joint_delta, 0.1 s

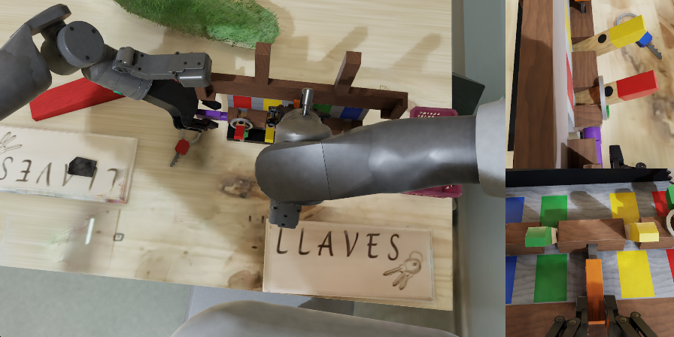R joints 111 4 -123 -107 -17 19 59, 420 33 170, 57 3 -82, -6 100 0, 14. L joints -82 60 111 -85 -51 0 -51, 420 174 94, 3 -71 -71, -100 -6 1, 29. Camera 130 53 841, 27 5 -96, 17 -99 0

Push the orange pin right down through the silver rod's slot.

R493495494503496505497493 L500500500500500500500501
